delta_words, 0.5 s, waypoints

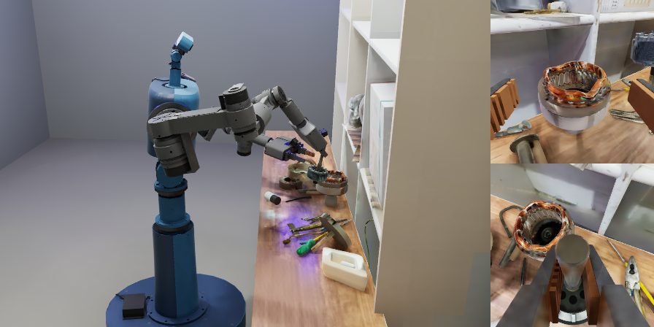R 273 600 1752, 56 77 29, 36 9 -93, 11. L 236 673 1914, 81 15 -56, -57 1 -82, 68. Base. Camera 844, 0 34 94, 100 0 0

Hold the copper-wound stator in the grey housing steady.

R right 52 up 32 away 82 tipnear 1 ccw 12 tipright 8 close 11 L away 1 tipaway 0 B499500500
